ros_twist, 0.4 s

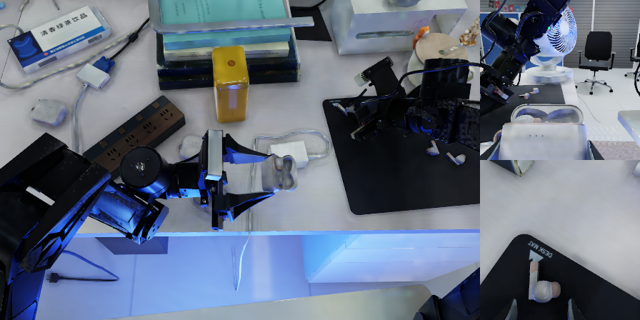R 423 -298 29, 58 37 -72, 52 -85 -2, 35. L 269 -86 106, -9 -99 12, -100 9 1, 59. Camera 21 -2 688, 43 -7 -90, -11 -99 3

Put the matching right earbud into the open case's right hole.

right_twist: {linear: {x: 0.011, y: 0.004, z: -0.034}, angular: {x: 0.00, y: -0.01, z: 0.01}}
right_gripper: {position: 0.035}
left_twist: {linear: {x: 0.000, y: 0.000, z: 0.000}, angular: {x: 0.00, y: 0.00, z: 0.00}}
left_gripper: {position: 0.019}
